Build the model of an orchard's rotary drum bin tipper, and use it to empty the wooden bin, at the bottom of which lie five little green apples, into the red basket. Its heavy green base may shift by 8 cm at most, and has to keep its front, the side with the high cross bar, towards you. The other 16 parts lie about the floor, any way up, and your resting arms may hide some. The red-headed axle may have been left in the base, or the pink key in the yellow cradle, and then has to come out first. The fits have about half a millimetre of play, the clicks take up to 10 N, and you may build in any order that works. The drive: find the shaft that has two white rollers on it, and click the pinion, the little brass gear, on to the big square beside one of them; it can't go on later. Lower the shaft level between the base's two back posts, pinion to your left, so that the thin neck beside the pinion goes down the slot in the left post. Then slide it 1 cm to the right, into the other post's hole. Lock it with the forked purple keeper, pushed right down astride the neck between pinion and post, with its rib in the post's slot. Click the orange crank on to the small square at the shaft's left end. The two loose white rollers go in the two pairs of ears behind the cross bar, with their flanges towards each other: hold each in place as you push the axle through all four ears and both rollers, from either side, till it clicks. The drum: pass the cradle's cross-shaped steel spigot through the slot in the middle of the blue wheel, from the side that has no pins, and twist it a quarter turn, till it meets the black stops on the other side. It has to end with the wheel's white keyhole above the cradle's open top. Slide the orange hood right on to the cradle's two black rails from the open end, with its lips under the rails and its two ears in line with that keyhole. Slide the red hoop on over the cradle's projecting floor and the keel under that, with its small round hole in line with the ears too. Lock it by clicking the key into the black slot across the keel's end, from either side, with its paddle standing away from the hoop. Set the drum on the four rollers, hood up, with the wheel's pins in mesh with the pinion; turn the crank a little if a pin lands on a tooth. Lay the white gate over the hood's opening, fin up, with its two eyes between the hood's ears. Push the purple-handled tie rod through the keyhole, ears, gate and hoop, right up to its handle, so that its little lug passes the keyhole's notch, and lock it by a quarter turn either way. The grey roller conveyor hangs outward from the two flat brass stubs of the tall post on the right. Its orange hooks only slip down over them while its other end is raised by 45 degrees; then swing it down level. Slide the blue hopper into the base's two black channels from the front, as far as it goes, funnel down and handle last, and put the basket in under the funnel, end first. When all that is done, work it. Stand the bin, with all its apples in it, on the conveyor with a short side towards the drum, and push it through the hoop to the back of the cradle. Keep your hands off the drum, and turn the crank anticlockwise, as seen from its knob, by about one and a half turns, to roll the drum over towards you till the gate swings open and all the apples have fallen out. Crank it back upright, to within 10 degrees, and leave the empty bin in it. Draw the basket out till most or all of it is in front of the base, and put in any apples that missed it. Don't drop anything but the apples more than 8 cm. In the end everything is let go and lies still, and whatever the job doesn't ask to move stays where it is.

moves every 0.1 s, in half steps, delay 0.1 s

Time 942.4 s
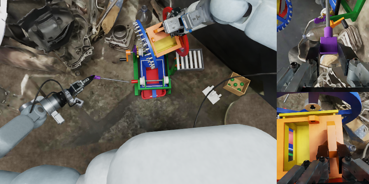C578 R519693353449584521463457583010e631615287 L448745322573525563472596494026e381651225

R496556504480524504491e485516517
R494556498482520505491
R494556494482520505491
R490528497490512503491
